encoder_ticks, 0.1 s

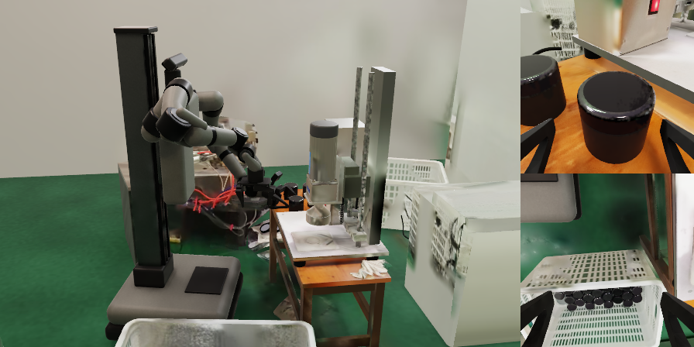R joints -54 73 -74 -141 -8 59 -58, 308 -192 170, 1 -2 -100, 100 -2 1, 89. L joints 4 54 -42 -97 28 -31 8, 426 153 37, 88 -45 -15, -46 -89 -1, 89. Camera 468 -1759 862, -9 94 -34, 100 9 0
1434,2875,1204,447,1961,2716,1389,89,2089,2659,1566,944,2370,1693,2143,89

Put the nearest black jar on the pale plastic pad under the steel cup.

1434,2875,1204,447,1961,2716,1389,89,2086,2629,1574,965,2372,1704,2121,89
